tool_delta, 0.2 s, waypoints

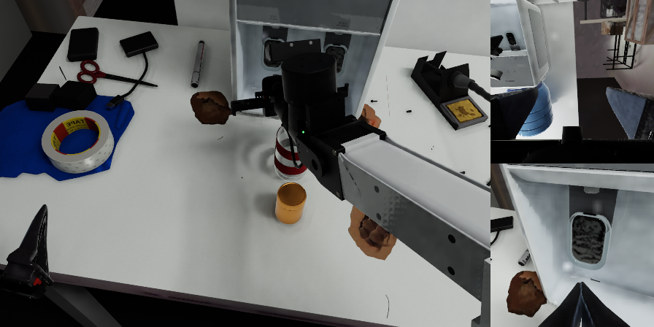R 49 469 486, -21 38 90, 98 4 21, 0. L -269 411 228, 21 0 98, -97 -6 21, 88. Camera 611, 0 82 57, 100 0 0

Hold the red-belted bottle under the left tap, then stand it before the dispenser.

R491496462500500500553 L500500500
